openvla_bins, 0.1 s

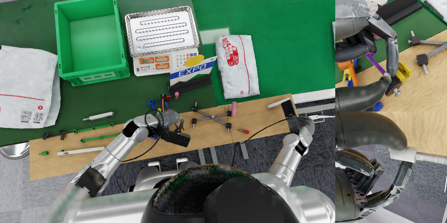R 608 35 979, -1 2 100, 99 -16 2, 14, tips 63 144 97, 66 139 130, 26 100 80, 23 99 84, 8 124 87. L 50 86 890, 40 49 77, -62 77 -17, 6, tips 36 -139 97, 21 -129 141, -11 -109 87, -17 -111 85, -26 -133 88. Camera 1008, 0 -22 -98

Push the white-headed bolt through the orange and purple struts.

128 128 128 128 128 128 0 128 128 128 128 128 128 128 128 128 128 128 128 128 128 128 125 129 128 128 128 128 0 128 128 128 128 128 128 128 128 128 128 128 128 128 128 128
